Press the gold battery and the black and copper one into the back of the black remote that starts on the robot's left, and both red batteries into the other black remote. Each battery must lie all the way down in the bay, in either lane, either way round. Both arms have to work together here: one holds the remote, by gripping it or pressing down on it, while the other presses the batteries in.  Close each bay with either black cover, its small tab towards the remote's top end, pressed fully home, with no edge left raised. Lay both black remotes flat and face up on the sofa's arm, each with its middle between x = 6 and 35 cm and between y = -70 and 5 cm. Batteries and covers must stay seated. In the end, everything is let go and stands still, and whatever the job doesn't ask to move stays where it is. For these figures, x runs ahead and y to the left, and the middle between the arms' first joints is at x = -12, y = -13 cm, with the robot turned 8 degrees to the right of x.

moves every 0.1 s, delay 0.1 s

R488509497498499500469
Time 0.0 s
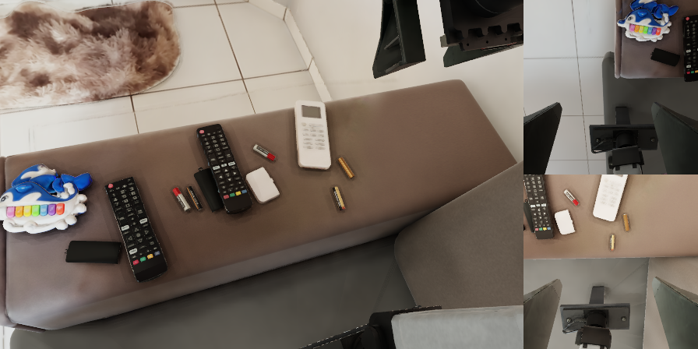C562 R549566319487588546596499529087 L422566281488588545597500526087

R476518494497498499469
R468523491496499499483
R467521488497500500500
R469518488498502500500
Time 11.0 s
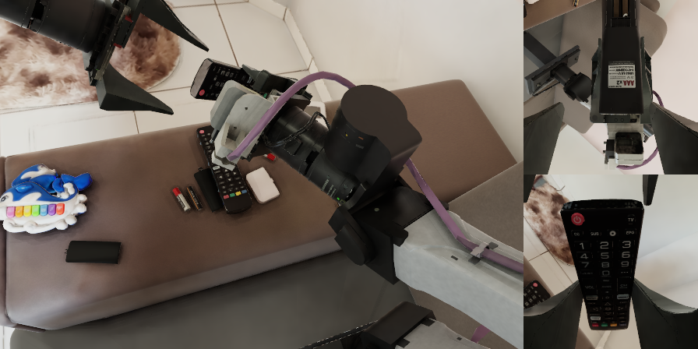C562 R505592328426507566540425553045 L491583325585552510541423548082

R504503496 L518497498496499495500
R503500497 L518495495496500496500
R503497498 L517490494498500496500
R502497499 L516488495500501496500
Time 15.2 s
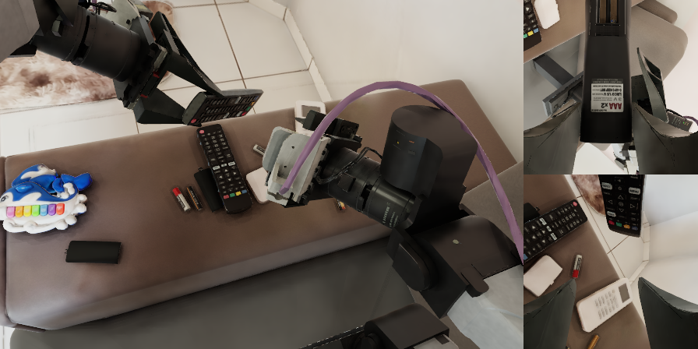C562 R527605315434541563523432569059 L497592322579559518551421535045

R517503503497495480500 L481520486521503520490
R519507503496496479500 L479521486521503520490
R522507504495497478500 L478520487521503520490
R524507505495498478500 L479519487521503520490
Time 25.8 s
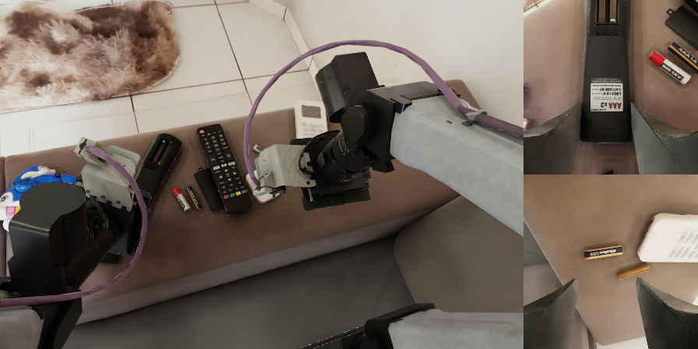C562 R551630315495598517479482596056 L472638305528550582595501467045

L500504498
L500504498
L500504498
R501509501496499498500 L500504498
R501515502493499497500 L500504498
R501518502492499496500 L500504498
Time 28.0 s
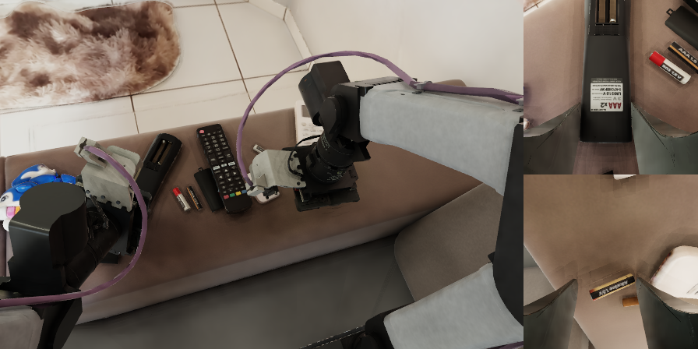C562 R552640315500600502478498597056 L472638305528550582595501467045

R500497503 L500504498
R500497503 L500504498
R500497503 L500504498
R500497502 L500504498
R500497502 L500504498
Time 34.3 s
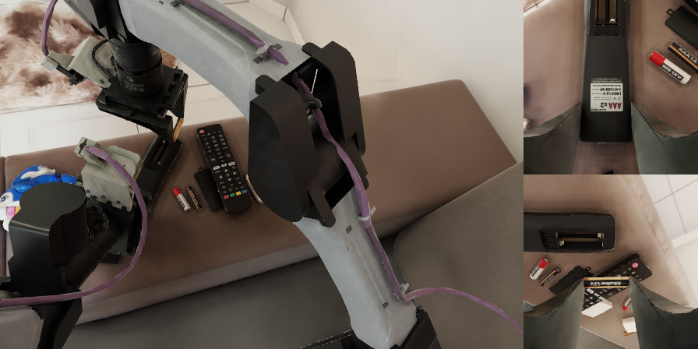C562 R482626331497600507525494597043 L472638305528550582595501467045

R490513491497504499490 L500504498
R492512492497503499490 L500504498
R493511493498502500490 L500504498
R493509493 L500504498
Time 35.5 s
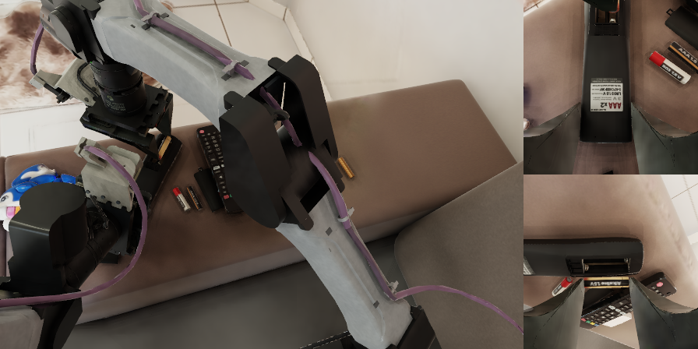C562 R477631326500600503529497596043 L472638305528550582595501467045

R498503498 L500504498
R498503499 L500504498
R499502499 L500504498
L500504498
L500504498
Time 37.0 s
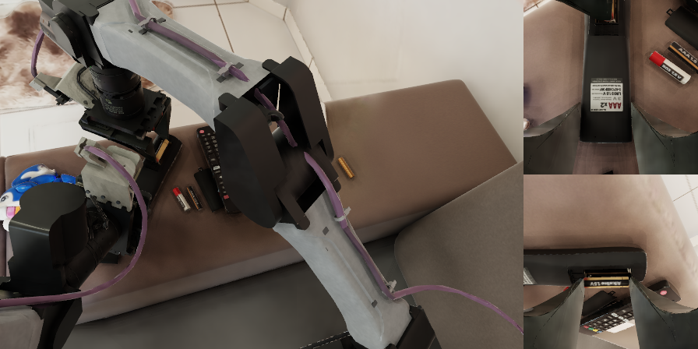C562 R476634326499600502531498595043 L472638305528550582595501467045

R506502503 L500504498
R506502503 L500504498
R506501503 L500504498
R505500503 L500504498
R504500502 L500504498
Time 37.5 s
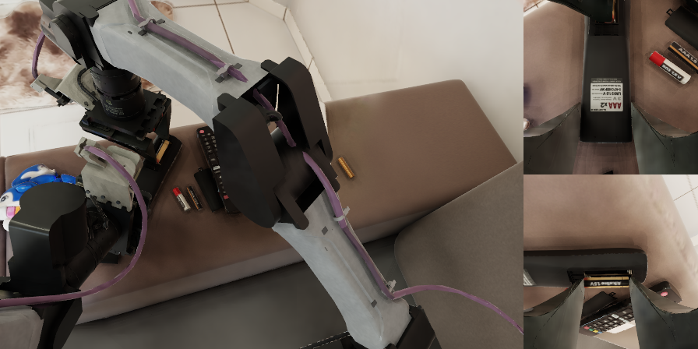C562 R476634326500600502531498595043 L472638305528550582595501467045

R503500502 L500504498
R503500502 L500504498
R503500501 L500504497
R502500502 L500504498
R502500502 L500504498
R502500502 L500504498
R501500501 L500504498
R500500500 L500504498
L500504498
L500504498
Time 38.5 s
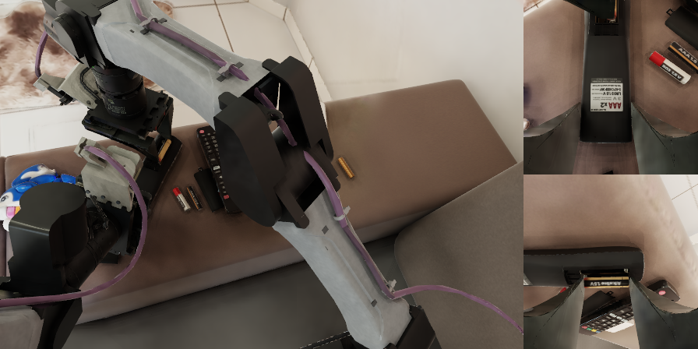C562 R477634327500600502531498595043 L472638305528550582595501467045

R500501497 L500504498
R502501495499500501490 L500504498
R503501494 L500504498
R501497495 L500504498
R501495495 L500504498
R501494495 L500504497
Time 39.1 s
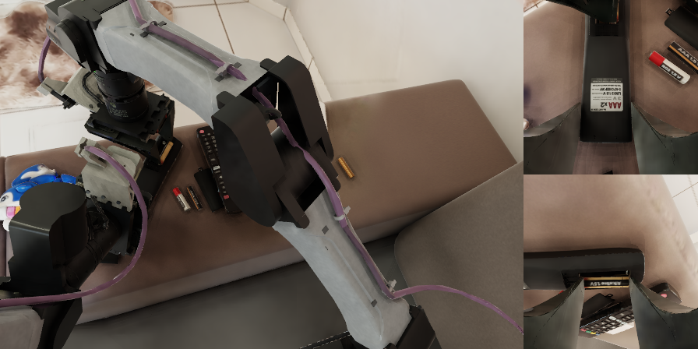C562 R478636327502600502531497595043 L472638305528550582594501467046

R501494495 L500504498
R501494495 L500504498
R501494495 L500504498
R500494496 L500504497
R499495497 L500504498
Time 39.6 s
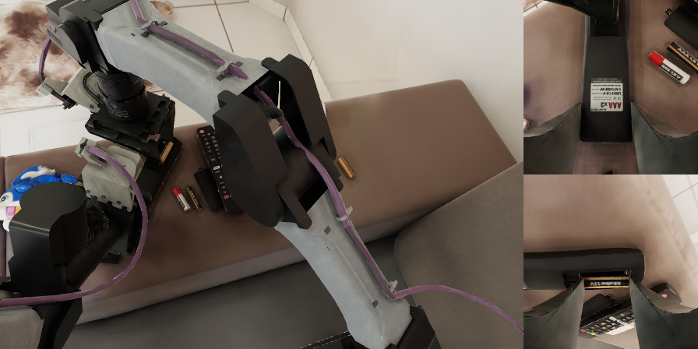C562 R478636327501600502531497595043 L472638305528550582594501467046

R498495497 L499504498
R498495497 L498504498
R498495497 L498504498
R498495498 L498504498
R498496499 L498504498
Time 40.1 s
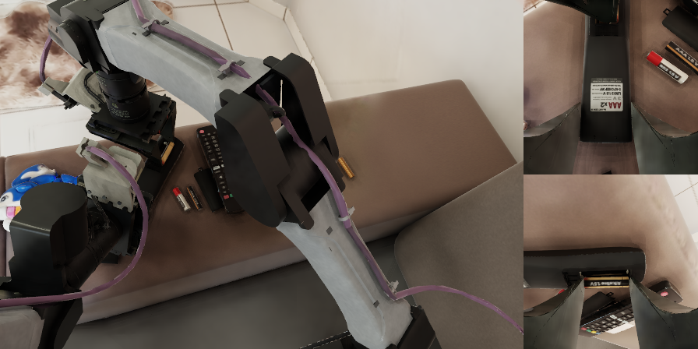C562 R478636326501600502531498595043 L473638305529550582594501466046

R498499500 L498504498
R498500503 L498504498
R499500504 L498504498
R500500503 L498504498
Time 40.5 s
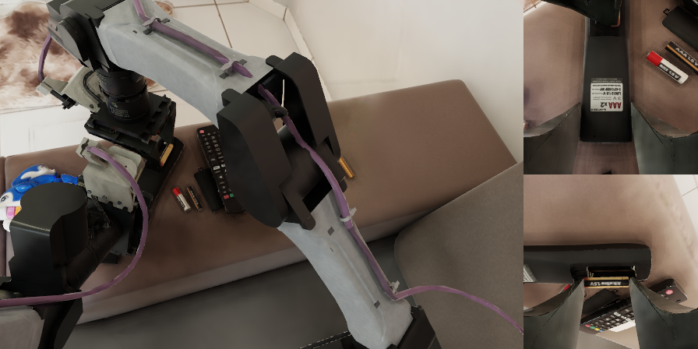C562 R478635325500600500531500595043 L473638305529550582594501466045

R500500504 L498504498
R500500503 L498504498
R501500503 L498504498
R501500503 L498504498
R500500502 L498504498
L498504498
L498504498
L498504498
L498504498
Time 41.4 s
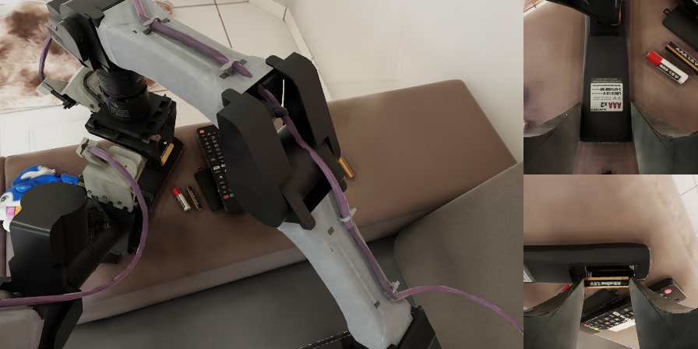C562 R478635325500600500531499595043 L473638305529550582594501466045

L498504498
R500500501500499499490 L498504498
L498504498
L498504498
R501504500 L498504498
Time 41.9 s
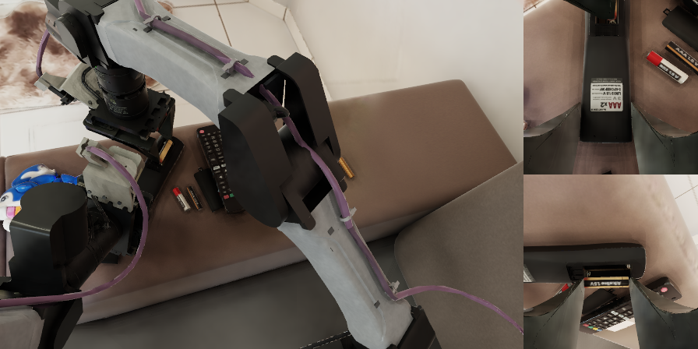C562 R477634326499600502532498595043 L473638305529550582594501466045

R501505499 L498503498
R501505499 L498504498
R501506499 L498504498
R502506499 L498504498
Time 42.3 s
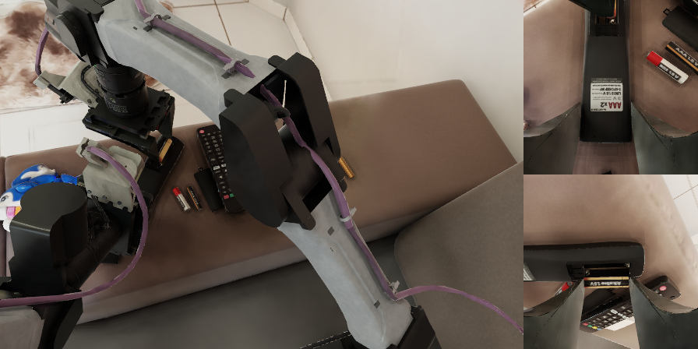C562 R477633326499600502532498595043 L473638305529550582594501466045

R501506499 L498504498
R501505499 L498504498
R501504500 L498504498
R501502500 L498504498
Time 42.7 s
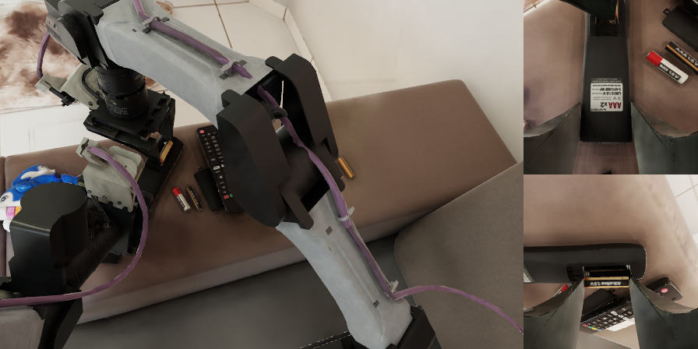C562 R478634326500600502531498595043 L473638305529550582594501466045

L498504498
L498504498
L498504498
R500500500501500499514 L498504498
R500500500501500499506 L498504498
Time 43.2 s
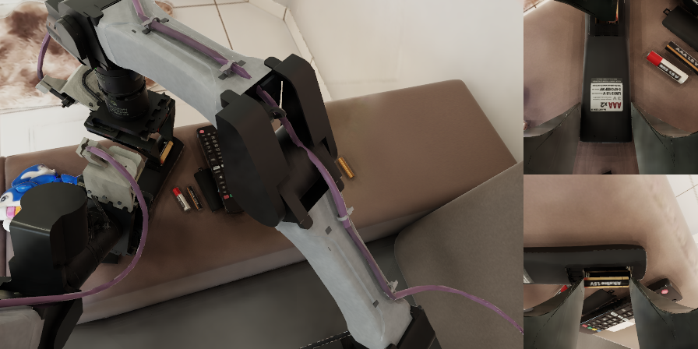C562 R478635326501600501531499595044 L473638305529550582594501466045

R501500502 L498504498
R501500503 L498504498
R501500504 L498504498
R501500505 L498504498
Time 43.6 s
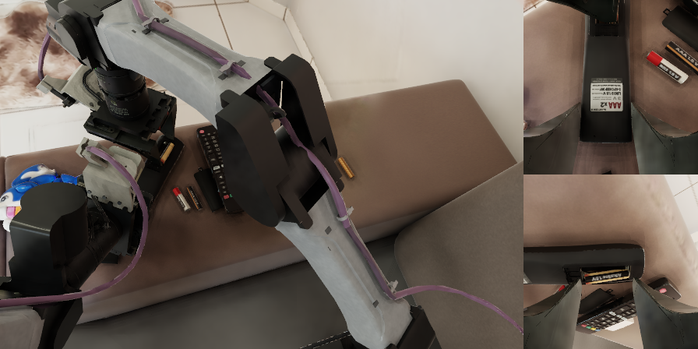C562 R478635326501600502531498595049 L473638305529550582594501466045

R501500505 L498504498
R501499505 L498504498
R501499505 L498504498
R501499504 L498504498
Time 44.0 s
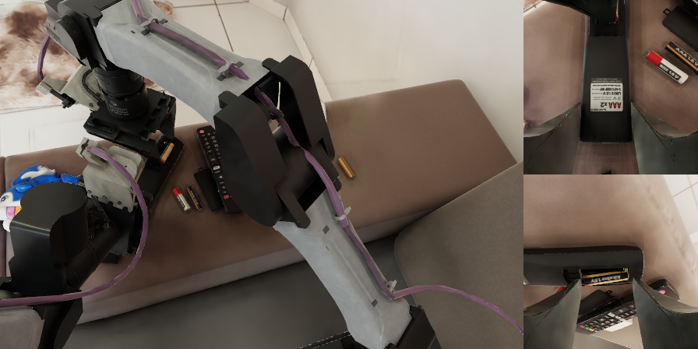C562 R478635327502600502530498595049 L473638305529550582594501466045

R499493501501500502506 L498504498
R496487498502500503506 L498504498
R497484496502500503500 L498504498
R498480495502500504500 L498504498
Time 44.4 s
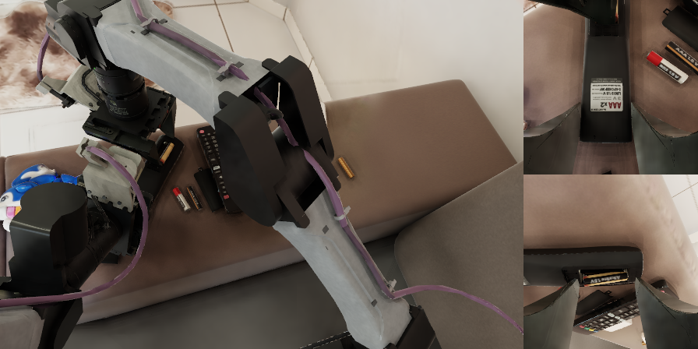C562 R478635327502600502530498595054 L473638305529550582594501466045

R502481497502509503460 L498504498
R503482499502517503460 L498504498
R502483500502525503474 L498504498
R506484508504529502494 L498503498
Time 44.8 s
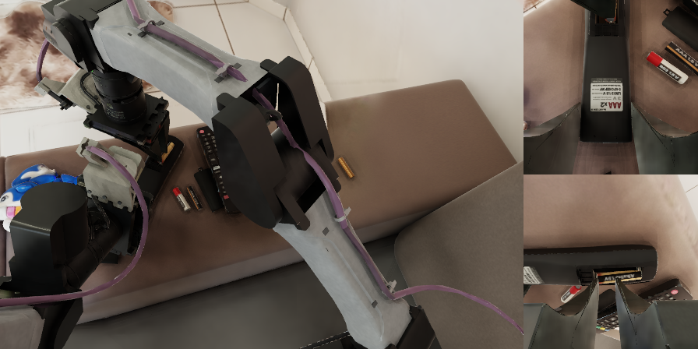C562 R477635324501600499536500593014 L473638305529550582594501466045

R506485509503532502500 L498504497
R506487510503533502500 L498503498
R504488511504534502500 L498503498
R503489512504534502500 L498503498
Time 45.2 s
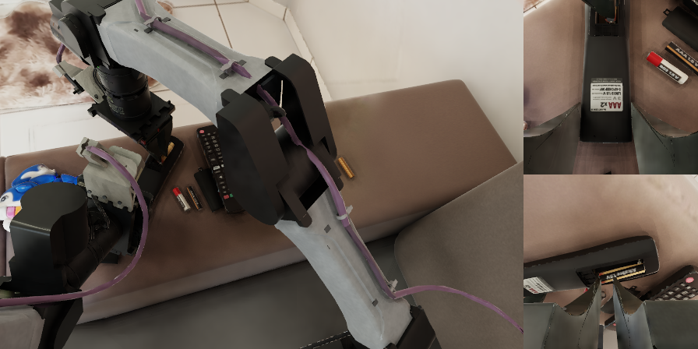C562 R477635323501600499557500582011 L473638305529550582594501466045

R503492511503525501500 L498503498
R503495511503516501500 L498503498
R503499510503510500500 L498503498
R501503507501506500500 L498503498
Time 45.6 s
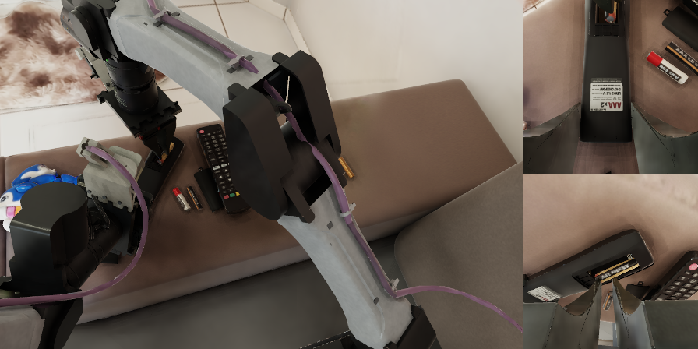C562 R477634325502600500575499566010 L473638305529550582594501466045

R500504505501504500500 L498503498
R500507504500503500500 L498503498
R501509503500503499500 L499503498
R501510503500503499500 L499503497
R501512503499503499500 L498503498
R502515502499503499500 L498503498
R502514502499503499500 L498503498
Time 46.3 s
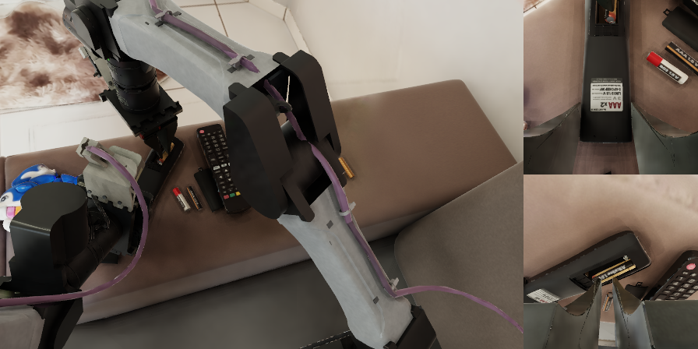C562 R477635325502600500576498564010 L473638305529550582594501466045

R502511502499503499500 L498503498
R502511502499503499500 L498503498
R502511502499503499500 L498503498
R502511502499503499500 L498503498
R502511502499503499500 L499503498
R502511502499503499500 L499503498
R502511502 L498503498
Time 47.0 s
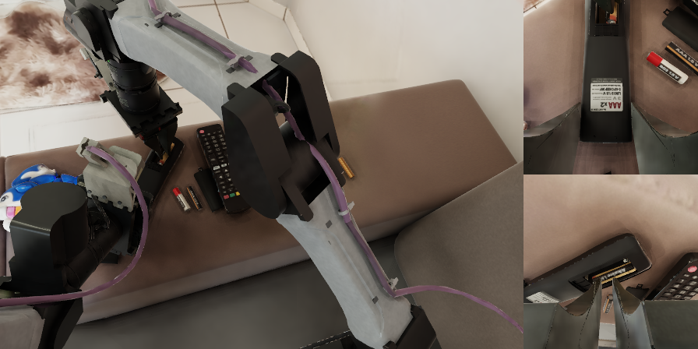C562 R477636325502600500577498564010 L473638305529550582594501466045

R502511502 L498503498
R502487501503503503500 L498503498
R503464500506505506500 L498503498
R507461495505513507540 L498503498
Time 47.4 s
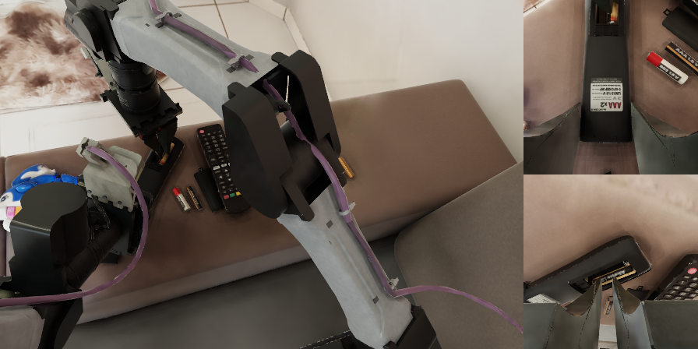C562 R477636326502600500578498563010 L473638305529550582594501466045

R508459493505520508540 L498503498
R507463493504525508531 L498503498
R507469492503527507510 L499503498
R507476490501528507506 L499503498
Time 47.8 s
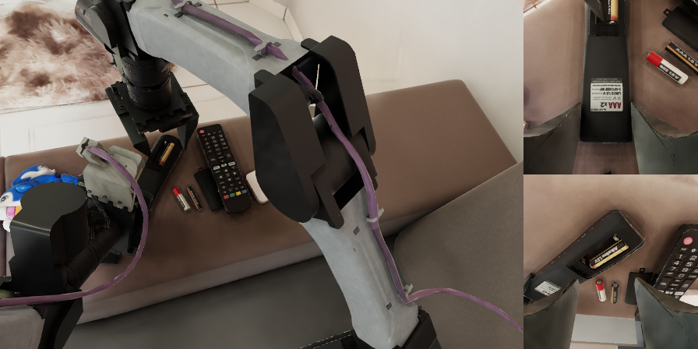C562 R480631324499600503588500548055 L473638305529550582594501466045

R507479489501529507500 L498503498
R507477489501530507500 L498503498
R506475490501530508500 L498503498
R505475490501530508500 L498503498
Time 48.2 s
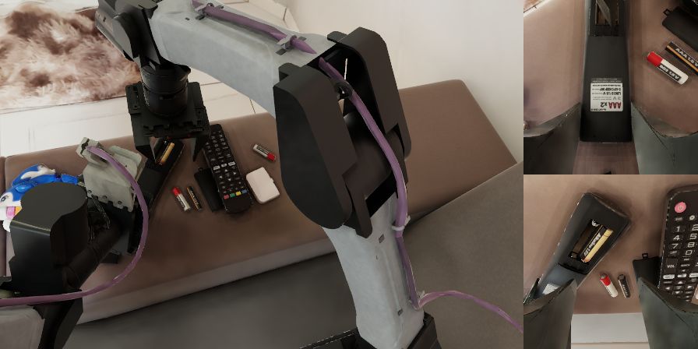C562 R483632321498600503598501522058 L473638305529550582594501466045

R505476490501530508500 L498503498
R505477489501530508500 L498503498
R505478489501530508500 L498503498
R505478490501530508500 L498503498
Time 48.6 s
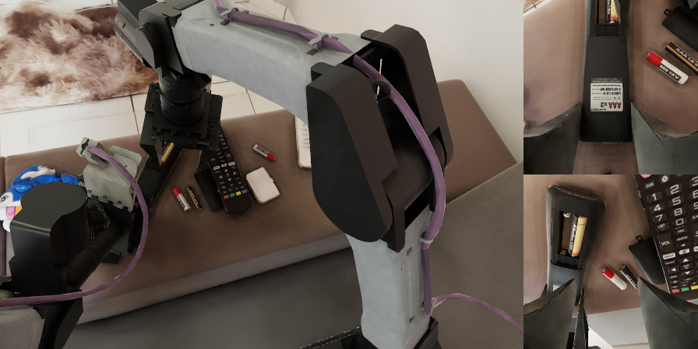C562 R485631319497600504600503497058 L473638305529550582594501466045

R505478490501530508500 L498503497
R506479490500530508500 L499503498
R506480490501530508500 L499503498
R506480491501530507500 L498503498
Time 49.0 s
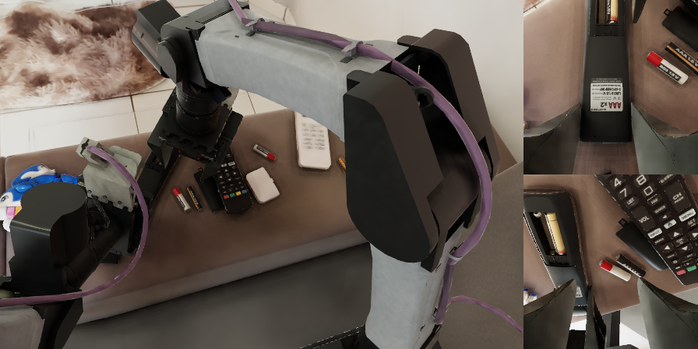C562 R487630316495600506593507465058 L473638305529550582594501466045

R506481490500530507500 L498503498
R505481491501530508500 L498503498
R506482491501530508500 L498503498
R506482491501530507500 L498503498
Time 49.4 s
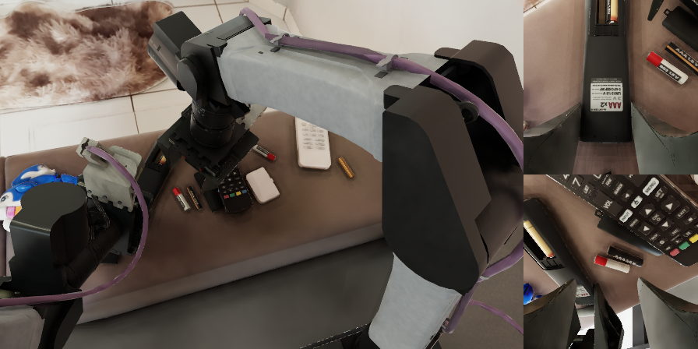C562 R490630313493600507579509440058 L473638305529550582594501466045

R507483491501530507500 L498503498
R505488493500524505500 L498503498
R503491495500517504500 L498503498
R501494497500512502500 L498503497
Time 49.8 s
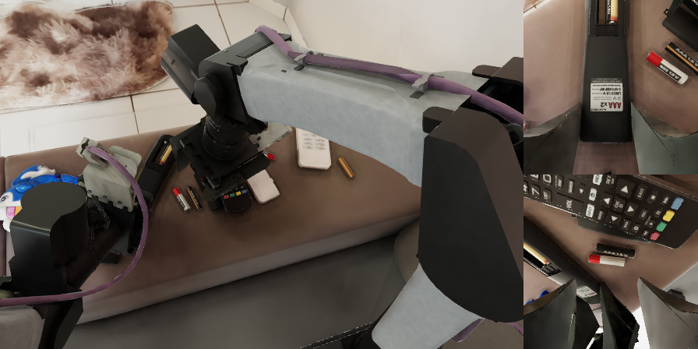C562 R492629311493599507562510422058 L473638305529550582594501466045

R502495497500509502500 L499503497
R502496496500508501500 L499503498
R502499495500507501500 L498503498
R501497496500505501500 L498503498
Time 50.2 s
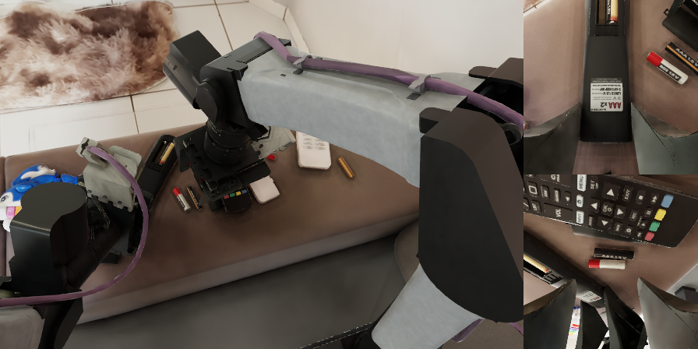C562 R492631311493600506553509415058 L473638305529550582594501466045

R502495497501503501500 L498503498
R501494497 L498503498
R501494496 L498503498
R501494496 L498503498
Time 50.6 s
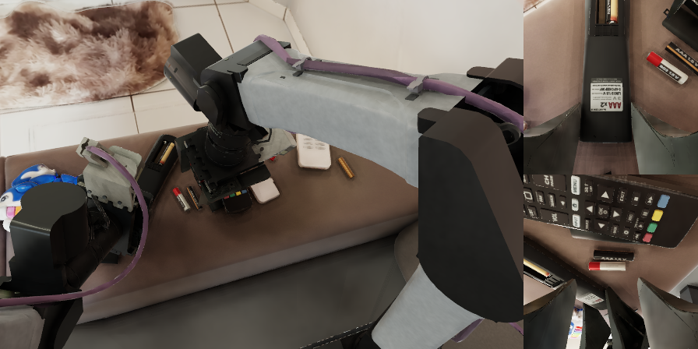C562 R492631311493600506550508414058 L473638305529550582594501466045

R501494497 L498503498
R501493498 L498503498
R500492500 L499503498
R500493501 L499503497
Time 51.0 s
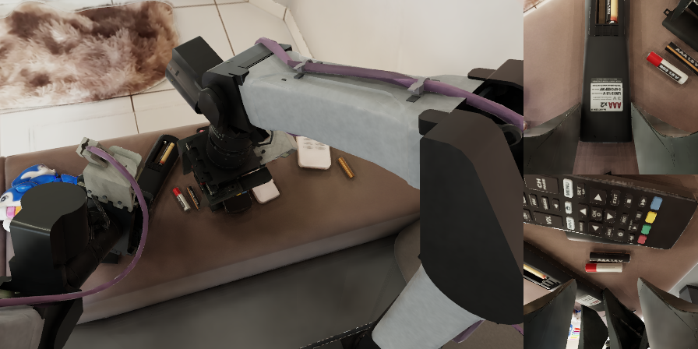C562 R493632311494600505549507413058 L473638305529550582594501466045

R500495501 L498503498
L498503498
L498503498
L498503498
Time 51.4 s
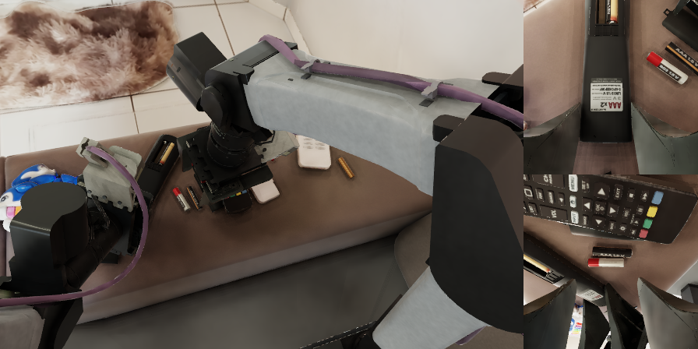C562 R493630311493599507549510413058 L473638305529550582594501466045

L498503498
R502504499501501494500 L498503498
R504508498502501489500 L498503498
R503511498503502485500 L498503498
R502514502504502483500 L498503498
R499516506502502487500 L499503498
